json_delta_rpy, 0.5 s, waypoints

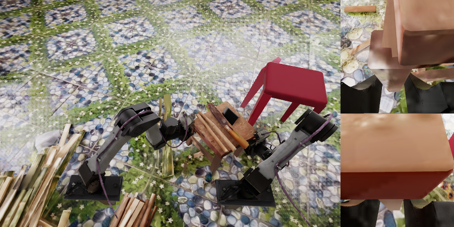R 262 -381 182, 82 49 -30, 51 -86 -3, 30. L 325 -104 177, 50 -80 -34, -84 -53 2, 30. Camera -198 -22 1093, 57 3 -82, 4 -100 -1

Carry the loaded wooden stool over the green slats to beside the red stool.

{"right": {"position": {"x": -1.9, "y": 14.0, "z": 23.9}, "rotation": {"roll": 2.8, "pitch": -6.0, "yaw": 4.1}, "grip": 0.00}, "left": {"position": {"x": 2.0, "y": -16.6, "z": 22.7}, "rotation": {"roll": -2.8, "pitch": -2.6, "yaw": -1.6}, "grip": 0.00}}
